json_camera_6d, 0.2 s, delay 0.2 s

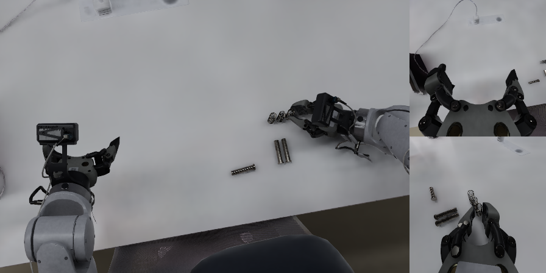R 208 -54 1273, -90 -17 39, 27 -94 22, 16. L -239 7 1070, -1 -66 75, 100 -3 -2, 121. Camera 1272, 0 -22 -97
{"right": {"position": [0.208, -0.054, 1.273], "rotation": [-0.332, -0.302, -0.894, 0.274, -0.937, 0.215], "gripper": 0.016}, "left": {"position": [-0.239, 0.007, 1.070], "rotation": [-0.036, -0.747, -0.664, 0.999, -0.035, -0.016], "gripper": 0.121}}

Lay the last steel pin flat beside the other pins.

{"right": {"position": [0.209, -0.053, 1.273], "rotation": [-0.331, -0.301, -0.894, 0.274, -0.938, 0.215], "gripper": 0.031}, "left": {"position": [-0.239, 0.007, 1.070], "rotation": [-0.036, -0.747, -0.664, 0.999, -0.035, -0.016], "gripper": 0.121}}
